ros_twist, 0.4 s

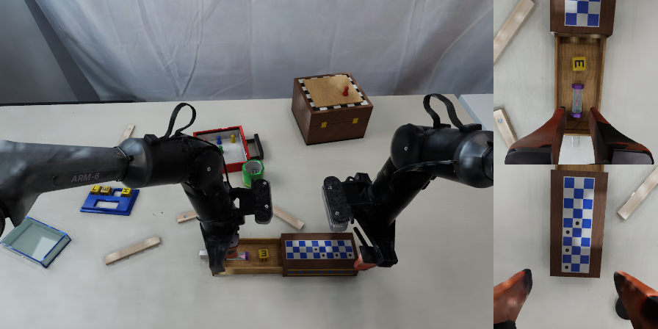R 214 -218 82, 0 18 -98, 100 -2 0, 89. L 222 -2 59, -2 -17 -99, -100 3 1, 25. Camera -75 -37 592, 68 0 -73, -3 -100 -3

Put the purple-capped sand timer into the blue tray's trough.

right_twist: {linear: {x: 0.000, y: 0.000, z: 0.000}, angular: {x: 0.00, y: 0.00, z: 0.00}}
right_gripper: {position: 0.090}
left_twist: {linear: {x: 0.000, y: -0.003, z: -0.038}, angular: {x: 0.00, y: 0.00, z: 0.00}}
left_gripper: {position: 0.024}
